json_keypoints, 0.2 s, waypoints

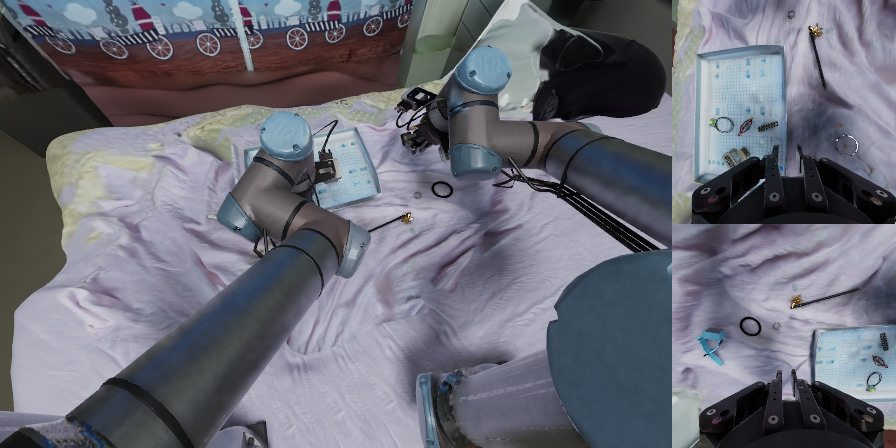R 594 -271 182, 30 0 -95, 0 100 0, 16. L 514 47 146, 16 1 -99, -99 -4 -17, 30. Camera 162 36 785, 40 -9 -91, -21 -98 0
{"right": {"points": [557.3, -270.9, 296.2, 593.8, -289.3, 181.9, 593.9, -253.2, 181.9]}, "left": {"points": [494.6, 45.8, 263.9, 489.7, 46.1, 141.4, 539.0, 47.9, 149.7]}}

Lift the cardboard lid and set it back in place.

{"right": {"points": [557.3, -270.7, 297.6, 594.1, -288.9, 183.3, 594.1, -252.6, 183.3]}, "left": {"points": [497.5, 45.4, 243.7, 492.7, 45.1, 121.3, 541.8, 47.6, 129.5]}}
